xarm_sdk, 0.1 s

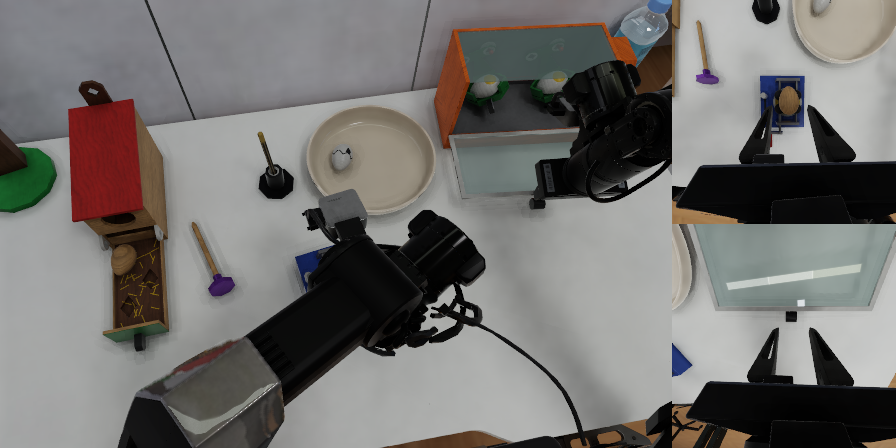R 368 -321 83, 25 -4 -97, -11 -99 1, 41. L 297 -3 111, 57 8 -82, 16 -99 1, 48. Camera 82 49 673, 44 -8 -89, -18 -98 0
right.set_servo_cartesian([367.9, -320.7, 83.2, 179.6, -14.6, -6.5])
right.set_gripper_position(362)
left.set_servo_cartesian([297.0, -2.7, 111.4, 179.2, -35.1, 9.4])
left.set_gripper_position(421)

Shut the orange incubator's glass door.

right.set_servo_cartesian([371.6, -319.3, 71.0, 179.5, -14.6, -6.7])
right.set_gripper_position(352)
left.set_servo_cartesian([299.9, -2.3, 100.7, 179.7, -35.2, 10.1])
left.set_gripper_position(376)
